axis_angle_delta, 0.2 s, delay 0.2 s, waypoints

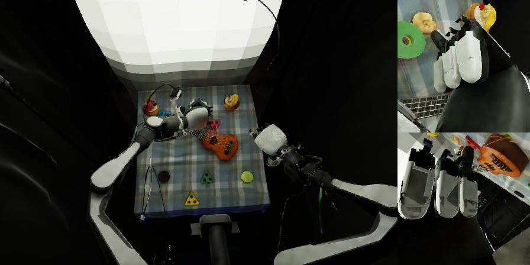R 403 -220 67, 2 42 -91, -87 -44 -22, 93, tips 37 135 71, 40 13 87, 26 79 3, 39 82 -12, 57 74 -22. L 597 30 42, 59 3 -80, 0 -100 -3, 61, tips 20 -115 83, 22 -32 90, 19 -76 14, 35 -76 4, 52 -75 -7. Camera 71 33 1095, 37 -2 -93, -6 -100 -1

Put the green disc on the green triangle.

right position: 0.0 0.0 0.0
left position: 0.1 -0.1 -0.5; rotation: -0.02 1.00 -0.10 0.4; gripper: 5.1; thumb: 0.1 0.3 0.0; index: 0.0 -0.3 -0.1
